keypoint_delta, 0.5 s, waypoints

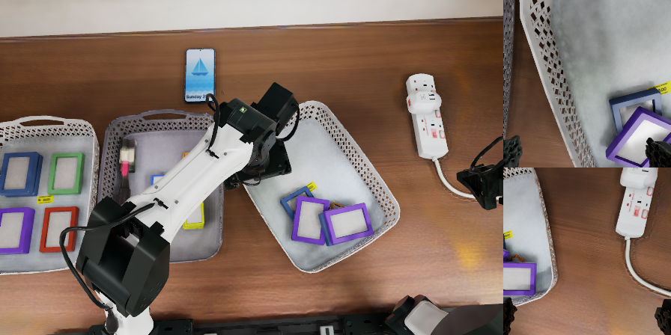R 391 644 241, -25 82 52, 95 11 28, 88. L 7 774 287, 8 99 8, 97 -9 23, 77. Camera 905, 0 93 36, 100 1 0

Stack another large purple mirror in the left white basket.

R500500501501501499501500499 L569510446487510421517490595
